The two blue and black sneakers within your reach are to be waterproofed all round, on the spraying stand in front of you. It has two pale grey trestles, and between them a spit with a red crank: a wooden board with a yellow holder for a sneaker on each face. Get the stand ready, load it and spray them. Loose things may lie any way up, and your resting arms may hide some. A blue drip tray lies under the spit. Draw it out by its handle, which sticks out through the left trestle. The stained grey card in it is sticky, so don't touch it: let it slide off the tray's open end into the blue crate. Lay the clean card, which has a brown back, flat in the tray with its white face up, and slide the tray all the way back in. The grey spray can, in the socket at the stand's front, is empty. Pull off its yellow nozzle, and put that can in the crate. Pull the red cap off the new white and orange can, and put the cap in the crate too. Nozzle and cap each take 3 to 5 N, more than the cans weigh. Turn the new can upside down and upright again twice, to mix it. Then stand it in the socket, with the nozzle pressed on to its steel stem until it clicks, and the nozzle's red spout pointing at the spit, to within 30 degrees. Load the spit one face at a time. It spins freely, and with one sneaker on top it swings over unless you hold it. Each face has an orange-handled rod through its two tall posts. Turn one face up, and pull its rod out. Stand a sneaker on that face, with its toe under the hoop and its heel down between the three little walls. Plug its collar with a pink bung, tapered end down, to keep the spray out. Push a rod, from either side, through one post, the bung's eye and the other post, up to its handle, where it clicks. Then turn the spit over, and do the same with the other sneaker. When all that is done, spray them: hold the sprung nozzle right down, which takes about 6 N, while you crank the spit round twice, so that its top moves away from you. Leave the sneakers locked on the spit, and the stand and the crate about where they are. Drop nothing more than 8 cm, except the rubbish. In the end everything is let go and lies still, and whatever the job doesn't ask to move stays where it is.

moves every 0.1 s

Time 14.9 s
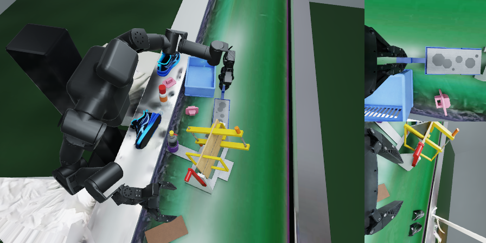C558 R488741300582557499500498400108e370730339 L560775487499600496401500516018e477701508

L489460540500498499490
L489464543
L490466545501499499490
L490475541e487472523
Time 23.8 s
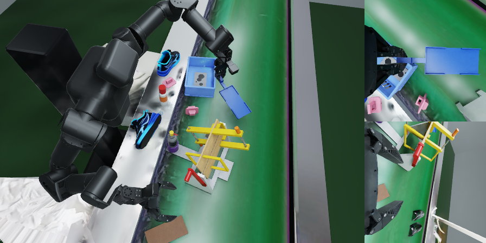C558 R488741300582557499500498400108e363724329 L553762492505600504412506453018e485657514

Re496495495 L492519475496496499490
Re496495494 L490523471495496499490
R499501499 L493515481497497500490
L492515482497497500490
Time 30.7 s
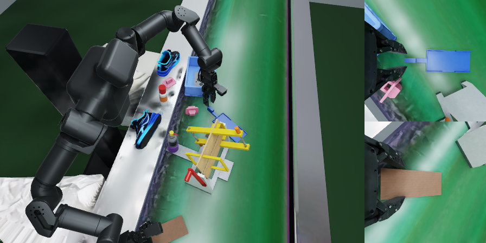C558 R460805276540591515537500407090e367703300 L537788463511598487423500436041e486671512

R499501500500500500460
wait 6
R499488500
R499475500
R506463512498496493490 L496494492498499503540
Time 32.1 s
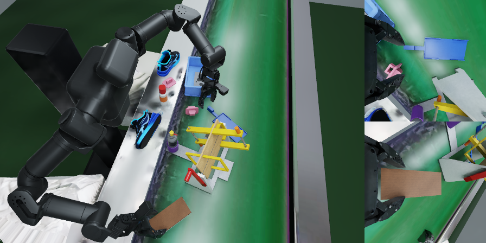C558 R467783291563576515549476416090e352699309 L530779452495597475426480436097e489669510

R512470547493487477490 L484468460489499514516
R513469548493487477490 L483468460489499514506
R513469548493486477490 L484468460489499514500
R514469548493486476490 L483469461488499515500
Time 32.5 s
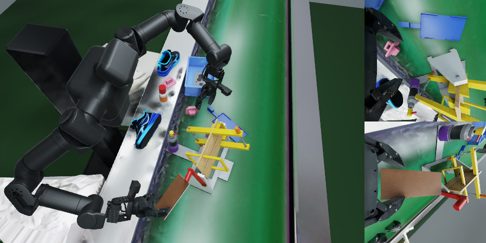C558 R473769310583552522551448431090e346700317 L521766435474588459435453440109e492666506

R514470546493486476490e502515513 L483469460488499514500
R515470546494486477490e507519510 L482469461489499514500
R518468544494487476490 L482469460489499514500
R518467545493487475490 L482469460489499514500
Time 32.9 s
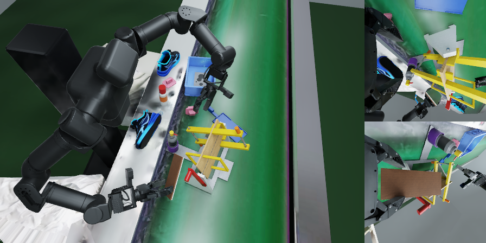C558 R479757330590525536541425448089e349707321 L512752419458572445448431449109e496666500

R518467545492487475490 L481469460489499515500
R518466545492486476490 L480470461489499515500
R519465545493486476490 L481471461488499515500
R519464545493486475490 L480470461488499515500
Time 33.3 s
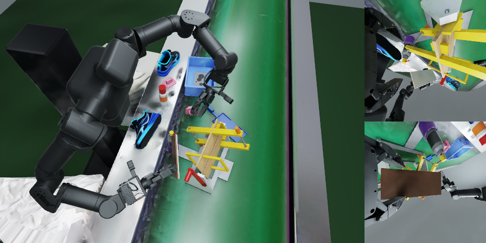C558 R486744349585499552521409465089e359716321 L504739402445551434466414462109e499667494

R519464545493486474490 L480471461489499515500
R518466541493487476490 L481472463490499514500
R517468537494489479490 L482475465490499513500
R513475527495492484490 L487481474492499510500
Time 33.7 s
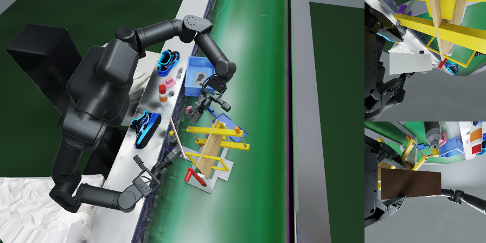C558 R491732365571481567496403476089e372725321 L496727388438529427485404475109e501669488

R509481520497494488490 L491488481495500507500
R505490510499497494490 L497494490498500504500
R503496503 L499499496
hold
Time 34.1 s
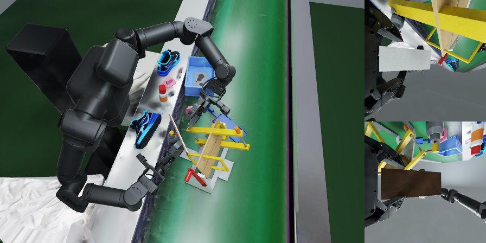C558 R493729369567477570490403478089e376727322 L494724385437524426490403478109e502671486

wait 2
L495503491
L490506483
L491505488
L491505490
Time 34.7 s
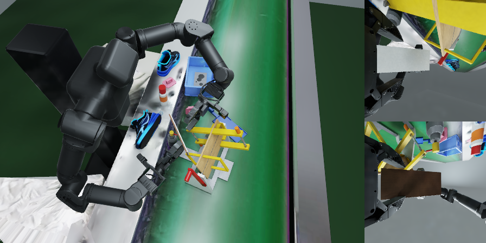C558 R493729369567477570490403477089e376727322 L492726380437524426490403478109e503671484

L492505488
L489504488
L491504491
L495503495
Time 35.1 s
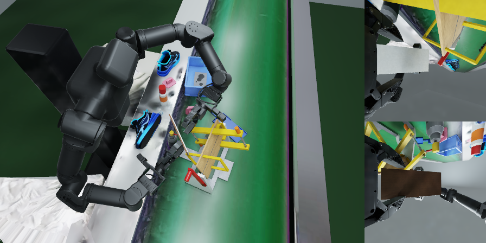C558 R493729369567477570490403477089e376727322 L489727376437524426490403478109e503672482

L495502496500501500492
L496502495499500500492
L495502495500500500493
L495502495
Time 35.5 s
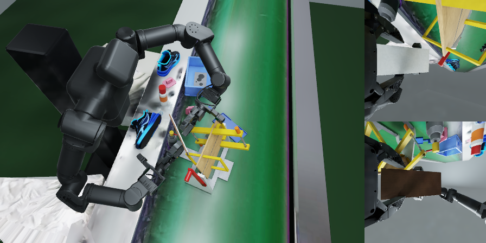C558 R493729369567477570490403477089e376727322 L487728375437523426490403478101e503673482

L496502495
L496502495
L496501497500500500493
L497501498500500500493
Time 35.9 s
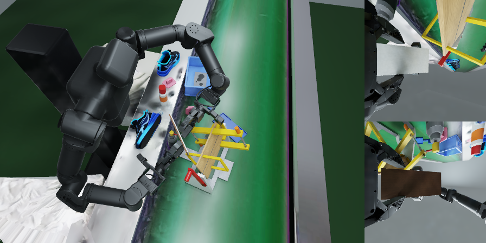C558 R493729369567476570490403477089e376727322 L486728373437523426490403478097e503673481

L498501499500500500487
L499501500500500500490
L499501500500500500460
L499501500500500500460
